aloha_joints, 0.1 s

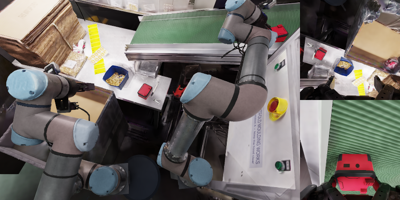R joints 59 -64 69 -130 -142 45, 609 -675 441, -11 -86 -50, 99 -8 -8, 81. L joints 72 -127 112 -103 -82 -16, 374 283 425, 49 -1 -87, 0 100 -1, 88. Camera 8 -3 998, 44 -2 -90, -8 -100 -2
[1.250, -2.213, 1.962, -1.799, -1.423, -0.271, 1.00, 1.031, -1.112, 1.202, -2.263, -2.476, 0.778, 0.92]

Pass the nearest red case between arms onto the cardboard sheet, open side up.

[1.250, -2.213, 1.962, -1.799, -1.423, -0.271, 1.00, 1.031, -1.112, 1.204, -2.267, -2.476, 0.776, 0.46]
